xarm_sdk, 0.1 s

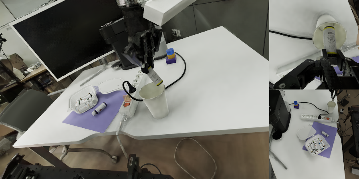R 385 -312 191, 13 21 -97, -85 52 0, 22. Camera 38 -423 357, 76 40 -52, 22 -90 -38
arm.set_servo_cartesian([384.6, -312.1, 191.1, 179.9, 14.4, -121.6])
arm.set_gripper_position(213)

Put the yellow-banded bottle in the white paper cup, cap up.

arm.set_servo_cartesian([392.8, -299.5, 192.9, 179.8, 17.0, -120.5])
arm.set_gripper_position(2)
